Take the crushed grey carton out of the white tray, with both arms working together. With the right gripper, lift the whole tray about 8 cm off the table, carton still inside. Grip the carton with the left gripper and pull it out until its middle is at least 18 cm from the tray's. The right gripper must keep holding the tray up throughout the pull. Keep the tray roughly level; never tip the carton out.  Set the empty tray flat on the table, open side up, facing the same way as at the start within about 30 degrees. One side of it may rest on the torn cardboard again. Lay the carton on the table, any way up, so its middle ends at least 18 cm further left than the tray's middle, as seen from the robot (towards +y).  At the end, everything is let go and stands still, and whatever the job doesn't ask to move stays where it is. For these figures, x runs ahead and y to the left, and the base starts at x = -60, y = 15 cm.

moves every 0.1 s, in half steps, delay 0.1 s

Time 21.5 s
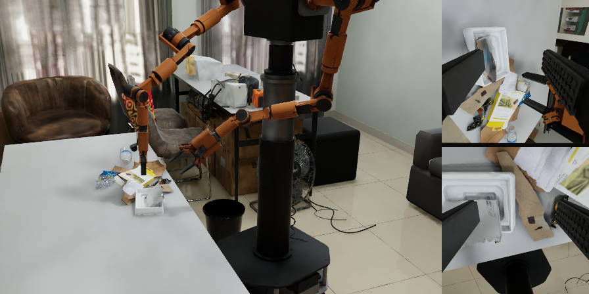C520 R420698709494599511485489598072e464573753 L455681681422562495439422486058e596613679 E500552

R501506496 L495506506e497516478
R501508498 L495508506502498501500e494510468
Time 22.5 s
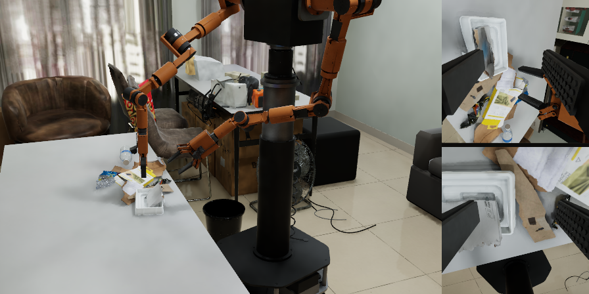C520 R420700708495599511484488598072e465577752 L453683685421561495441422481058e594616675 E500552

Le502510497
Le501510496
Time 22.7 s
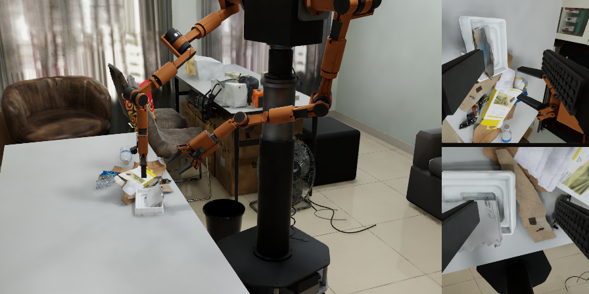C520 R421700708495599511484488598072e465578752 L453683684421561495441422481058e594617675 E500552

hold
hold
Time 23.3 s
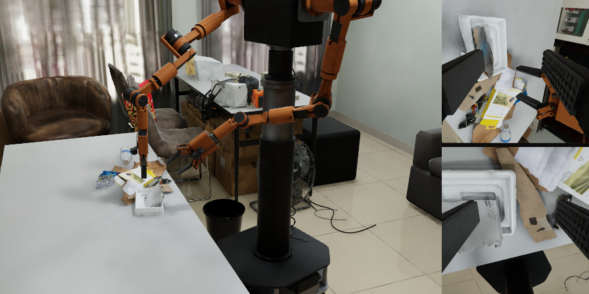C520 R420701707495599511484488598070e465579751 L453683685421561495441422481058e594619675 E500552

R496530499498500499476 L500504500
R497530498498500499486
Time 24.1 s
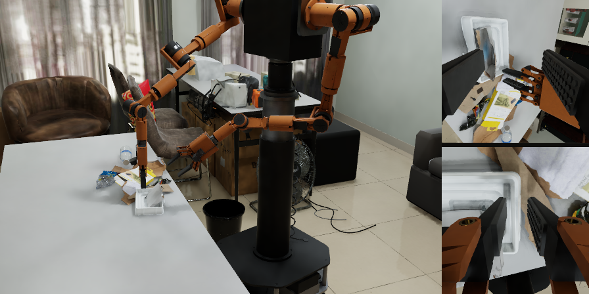C520 R419714707495599511484489598020e464592752 L453685685421561495441422480058e595632672 E500552

R500526503 L502486501
R499520502 L502488501
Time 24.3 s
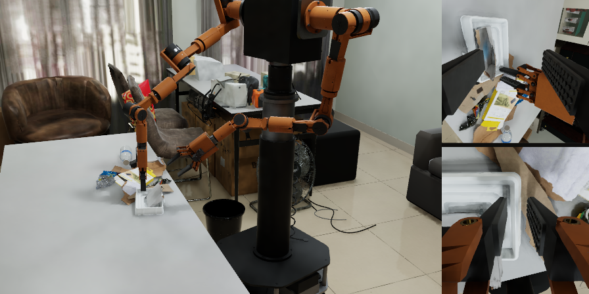C520 R419716708495599510484489598020e464594752 L453685685421561495441422480058e594634671 E500552

R499514502 L502488501
R499512502 L502492501
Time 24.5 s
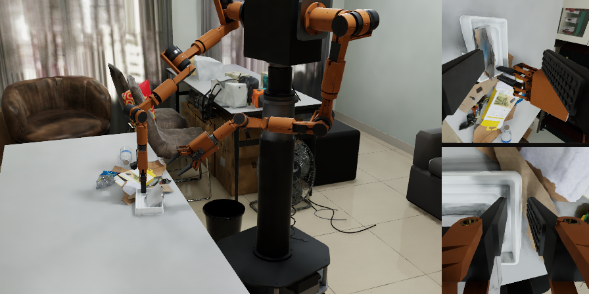C520 R419718708495599510484489598020e464595752 L453684685421561495441422480058e595635671 E500552

R500504500500500500479 L500490500
R500502500500500500479 L499492502
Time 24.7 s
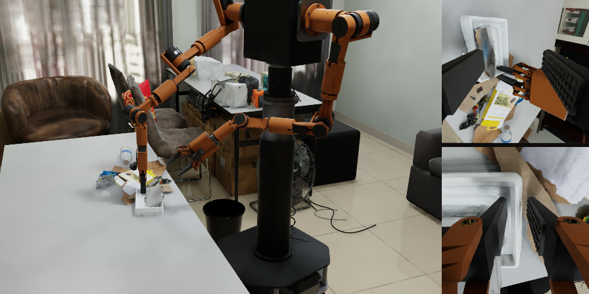C520 R419718708495599510484489598012e464596752 L453684685421561495441422481058e594636671 E500552

R500502500500500500488 L500494500
R500502500500500500493
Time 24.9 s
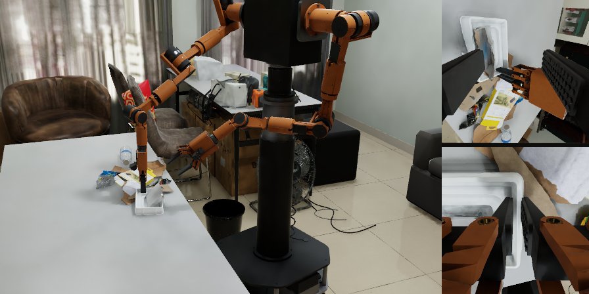C520 R419718707495599510484489598008e464596752 L453683685421561495441422481058e594636671 E500552

R500500500500500500493
R502500501500500500493
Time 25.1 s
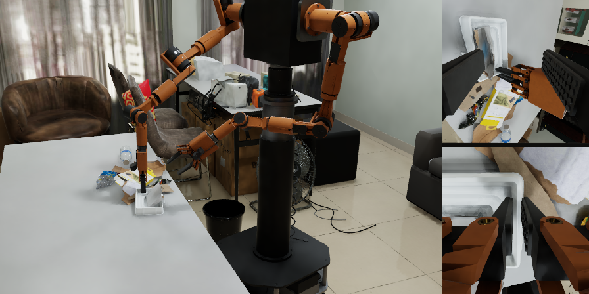C520 R419718707495599510484489598008e464596752 L453683685421561495441422481058e594636671 E500552

R500488500
R501476498
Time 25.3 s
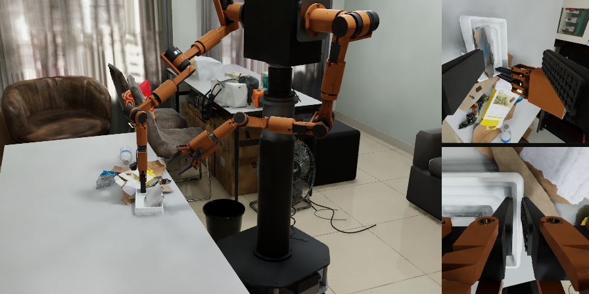C520 R419718708495599510484489598008e464595752 L453683685421561495441422481058e594635671 E500552

R500452500
R499436502
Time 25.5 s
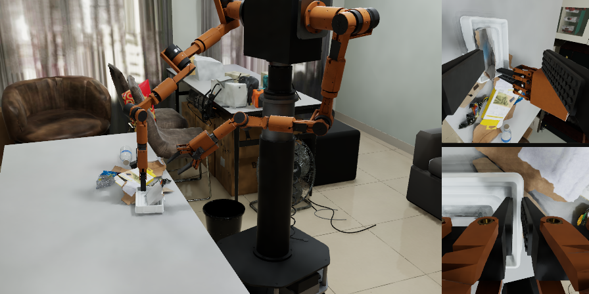C520 R419714708495599510484489598008e464591752 L453683684421561495441422481058e595631671 E500552

R499430502e449554599
R500428500e439586619 L500506503e502512504
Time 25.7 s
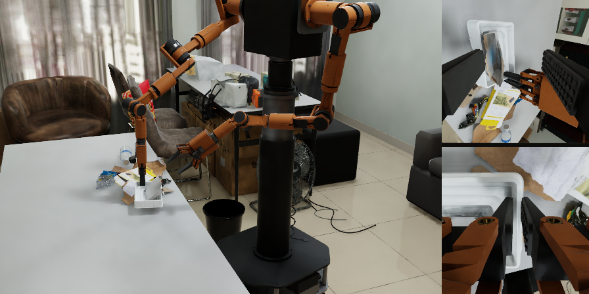C520 R419706703496600508485491598008e461592757 L453680684421561495441422481058e595629671 E500552

R507440525e457568595 L502520501
R497450520 L502514501
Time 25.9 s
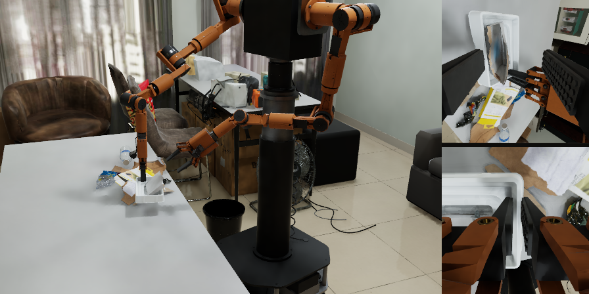C520 R419700707495599510484490598008e456597765 L453683685421561495440422481058e595630672 E500552

R496476505 L500506500
R500496500
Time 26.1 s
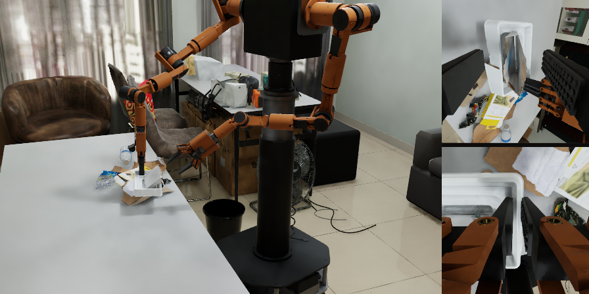C520 R419697707495599510484490598008e455599768 L453683685421561495441422481058e595630672 E500552

hold
hold
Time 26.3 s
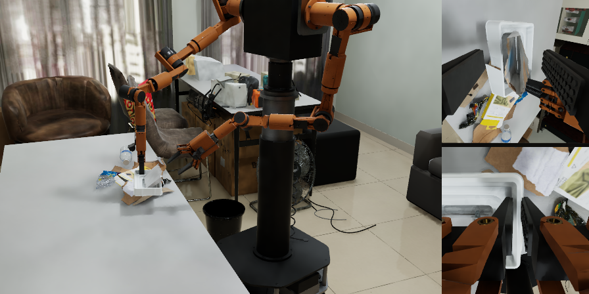C520 R419697707495599510484489598008e455599768 L453683684421561495441422481058e595630672 E500552

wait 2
L490508500
L481514499
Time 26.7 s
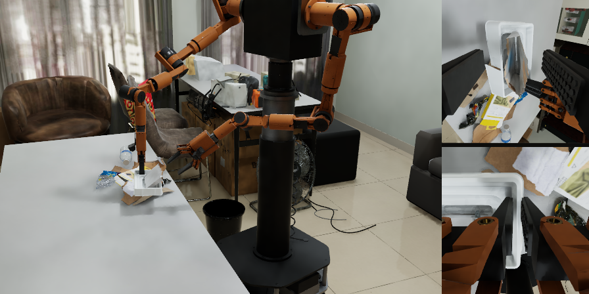C520 R419697707495599510484489598008e455599768 L453684685421561495440422481058e594630672 E500552

L477514498500500503500
L476516499
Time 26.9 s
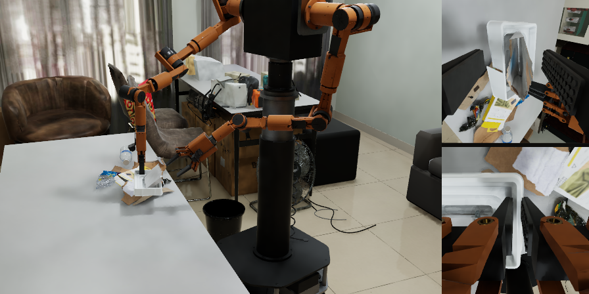C520 R419697707495599510484489598008e455599768 L450685684421561495441421481058e592629673 E500552

L478514499
L478512499500500503500
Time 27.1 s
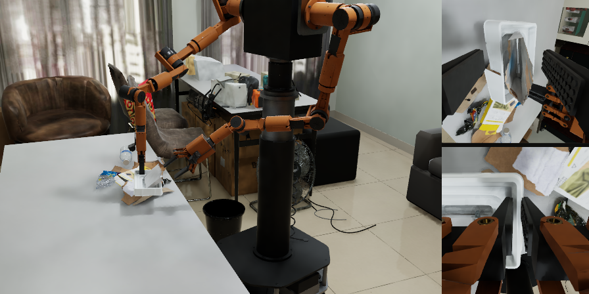C520 R419697707495599510484489598008e455599768 L448687684420560495441421481058e590629673 E500552

L477514498
L477514498502500501500e477492498
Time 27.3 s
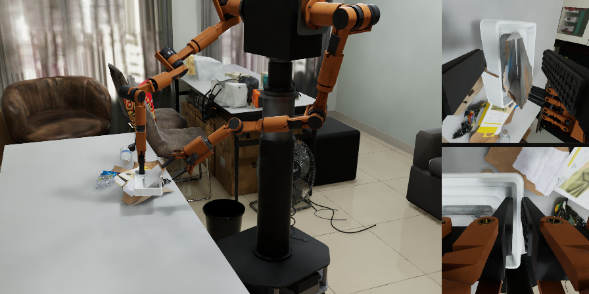C520 R419697707495599510484489598008e455599768 L446689684420560495442421481058e588628674 E500552

L474514498e474492501
L480512497500500503500
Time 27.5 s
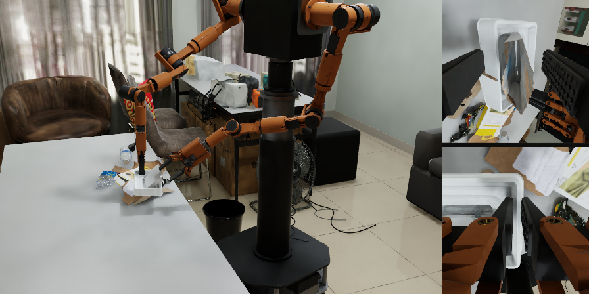C520 R419697707495599510484489598008e455599768 L444691684420560496442421480058e586627674 E500552

L478510499
L478516499
